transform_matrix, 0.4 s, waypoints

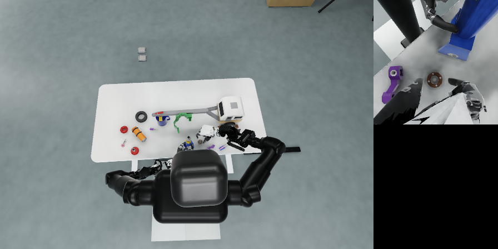R 325 -82 42, -36 32 -88, 65 76 1, 40, tips -17 115 200, -17 170 214, -29 117 165, -49 121 160, -70 124 156. L 292 3 77, 94 -24 -23, -26 -97 -3, 32, tips 20 104 206, 21 167 209, 30 114 158, 51 119 153, 72 125 149. Camera 2 26 1207, 35 -1 -94, 0 -100 1
right matrix: -0.672 0.649 -0.357 0.325 0.566 0.761 0.317 -0.082 0.478 0.011 -0.878 0.042; gripper: 0.040; thumb: -0.017 0.115 0.200; index: -0.017 0.170 0.214; middle: -0.029 0.117 0.165; ring: -0.049 0.121 0.160; little: -0.070 0.124 0.156
left matrix: 0.218 -0.256 0.942 0.292 -0.086 -0.966 -0.242 0.003 0.972 -0.029 -0.233 0.077; gripper: 0.032; thumb: 0.020 0.104 0.206; index: 0.021 0.167 0.209; middle: 0.030 0.114 0.158; ring: 0.051 0.119 0.153; little: 0.072 0.125 0.149

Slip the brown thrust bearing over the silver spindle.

right matrix: -0.654 0.660 -0.369 0.323 0.573 0.751 0.328 -0.083 0.494 0.004 -0.870 0.007; gripper: 0.045
left matrix: 0.219 -0.255 0.942 0.292 -0.086 -0.967 -0.241 0.003 0.972 -0.028 -0.233 0.077; gripper: 0.000; thumb: 0.019 0.104 0.206; index: 0.021 0.166 0.209; middle: 0.030 0.114 0.157
